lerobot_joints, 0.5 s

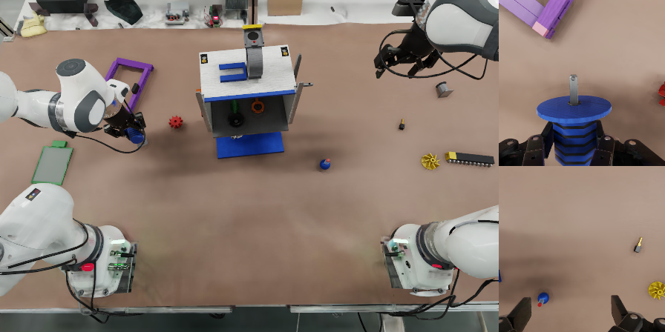R joints 23 -17 -6 -129 -1 113 19, 445 -388 332, 0 0 -100, 1 -100 0, 86. L joints 62 0 -72 -155 0 156 -32, 395 450 77, -3 -7 -100, 39 -92 5, 45. Camera -51 23 935, 35 0 -94, 0 -100 -1
{"right_j1.pos": 22.6, "right_j2.pos": -16.9, "right_j3.pos": -5.7, "right_j4.pos": -129.0, "right_j5.pos": -1.3, "right_j6.pos": 112.6, "right_j7.pos": 18.6, "right_grip.pos": 100, "left_j1.pos": 62.1, "left_j2.pos": -0.1, "left_j3.pos": -71.9, "left_j4.pos": -155.4, "left_j5.pos": 0.2, "left_j6.pos": 156.3, "left_j7.pos": -32.3, "left_grip.pos": 52}

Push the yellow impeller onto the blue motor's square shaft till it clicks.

{"right_j1.pos": 22.6, "right_j2.pos": -16.9, "right_j3.pos": -5.7, "right_j4.pos": -129.0, "right_j5.pos": -1.3, "right_j6.pos": 112.6, "right_j7.pos": 18.6, "right_grip.pos": 100, "left_j1.pos": 20.5, "left_j2.pos": -28.0, "left_j3.pos": -50.5, "left_j4.pos": -161.3, "left_j5.pos": -34.2, "left_j6.pos": 146.1, "left_j7.pos": 7.3, "left_grip.pos": 5}
